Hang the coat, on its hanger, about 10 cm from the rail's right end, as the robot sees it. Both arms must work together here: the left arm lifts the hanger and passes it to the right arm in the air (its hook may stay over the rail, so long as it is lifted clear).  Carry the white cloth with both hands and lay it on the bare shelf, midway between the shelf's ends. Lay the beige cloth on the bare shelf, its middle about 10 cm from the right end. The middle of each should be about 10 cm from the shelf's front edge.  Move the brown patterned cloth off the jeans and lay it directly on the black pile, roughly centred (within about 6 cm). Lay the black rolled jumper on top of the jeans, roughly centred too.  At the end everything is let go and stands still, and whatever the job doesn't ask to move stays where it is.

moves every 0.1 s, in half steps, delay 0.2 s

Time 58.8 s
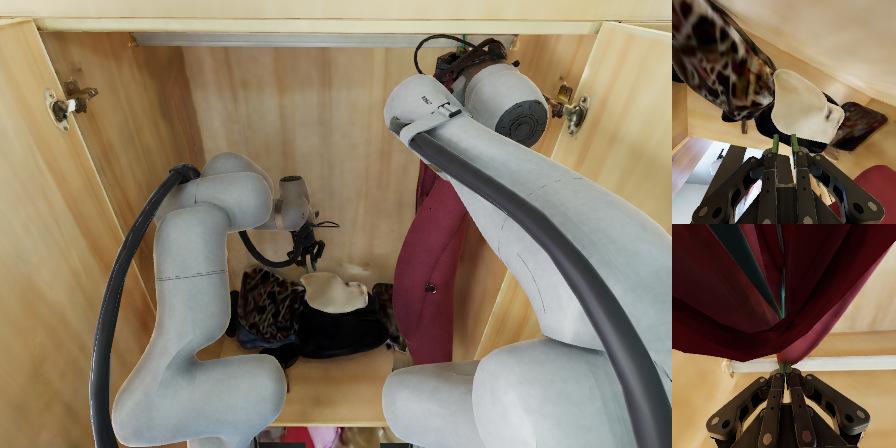C535 R562537453504493600400500504005e555570288 L478723488513599493589491544024e443594395

L499510515506490500500
L499506516506490500500
L498506518506490500500
L498506518506490500500
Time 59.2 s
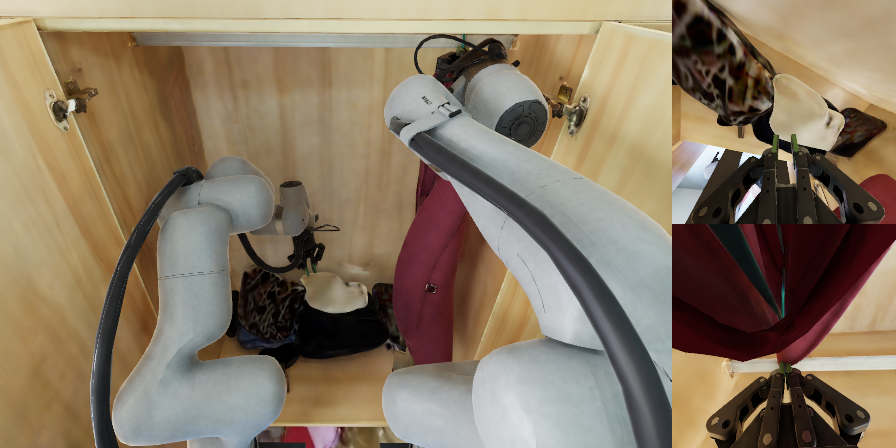C535 R562537453504493600400501504005e555570288 L478726489514599495588490546024e443596397

L499502516506490500500
L499498515504490499500
L500492513504492499500
L498490512504492499500
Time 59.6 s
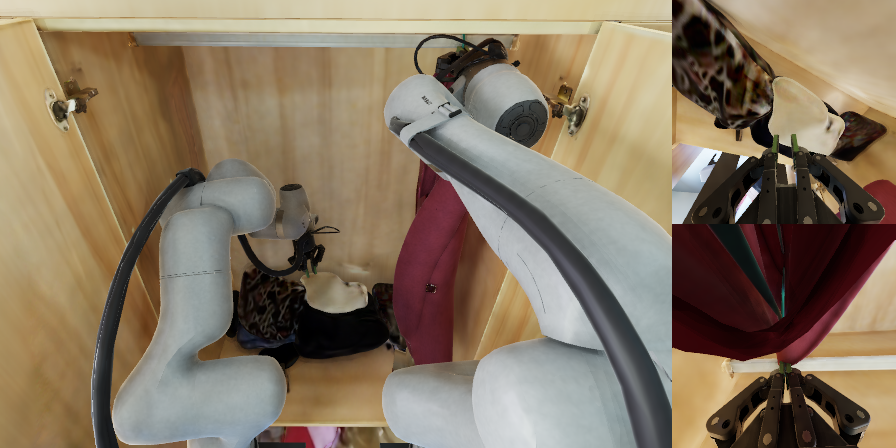C535 R562537453504493600400501504005e555570288 L478729490514599496587490548024e444597397

L498488512504494499500
L499488510503494499500
L498490506
L499490504
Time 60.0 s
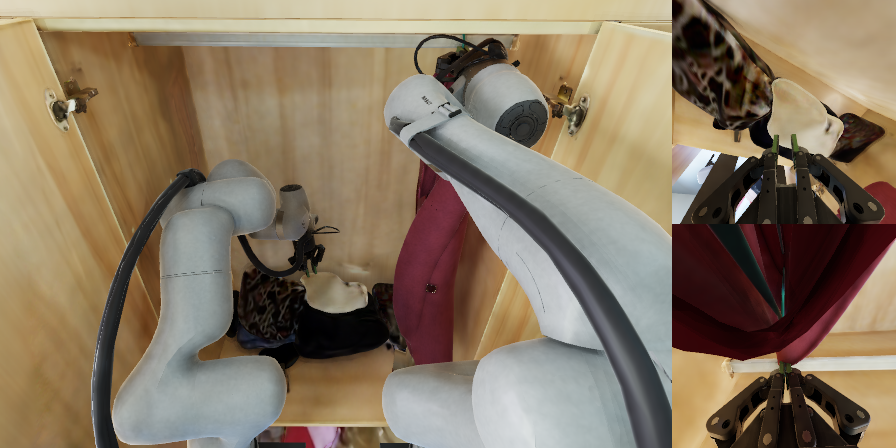C535 R562537453504493600400501504005e555570288 L478728491514599497587489549024e444598398

L498492499
L499494497
L499496497
L499496496
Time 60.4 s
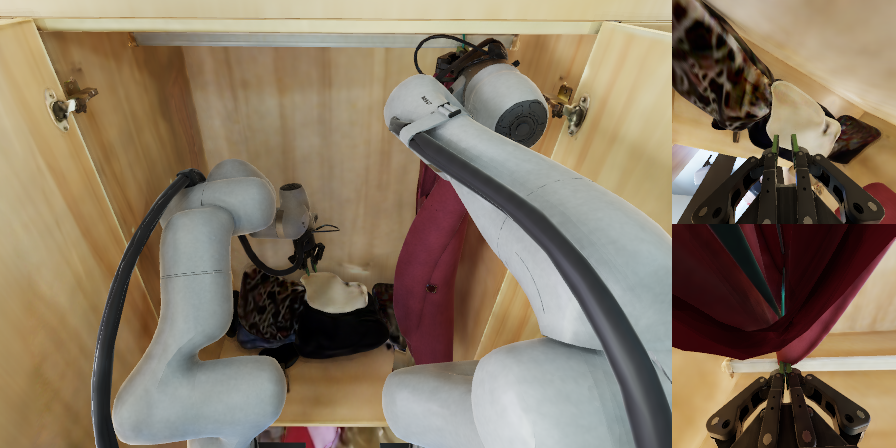C535 R562537453504493600400501504005e555570288 L478728492514599498586489550024e444598398

L499496496
L499496496
L499496496
L499498496
L500500494
L500500494
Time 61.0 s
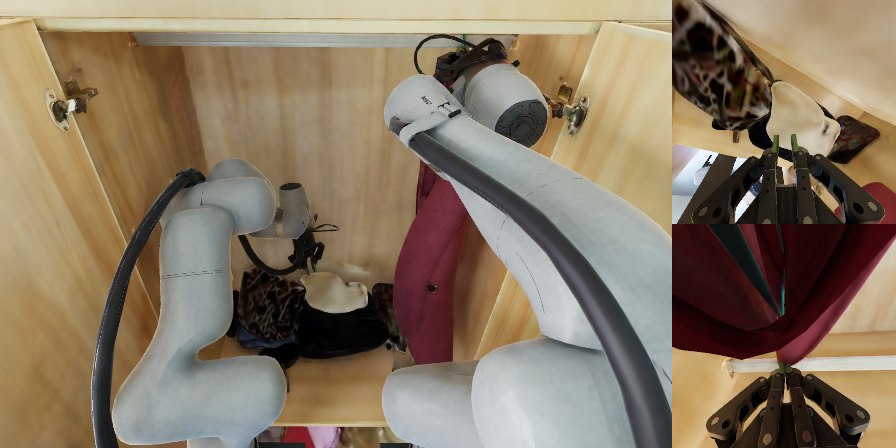C535 R562537453504493600400501504005e555570288 L478727492514599499586489550024e444597397

L500500494
L500500494
L501500496
hold
hold
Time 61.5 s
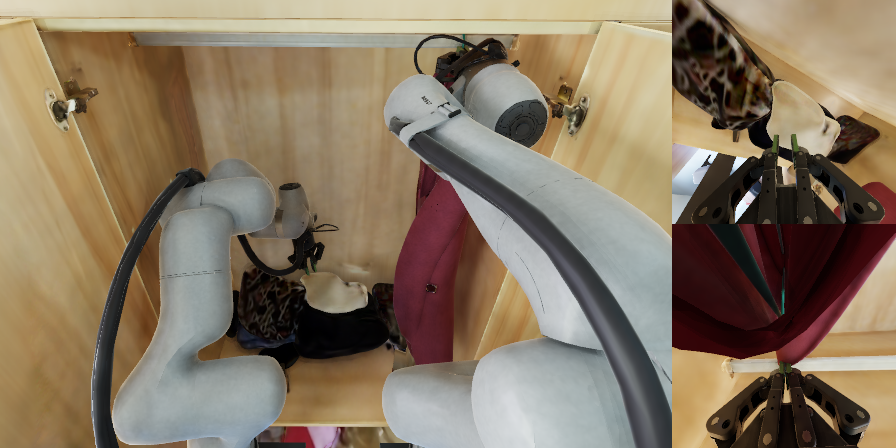C535 R562537453504493600400501504005e555570288 L478727492514599498586489550024e444597397

hold
hold
R501500498501500503518
R501500498501500503518
R501502498501500503517
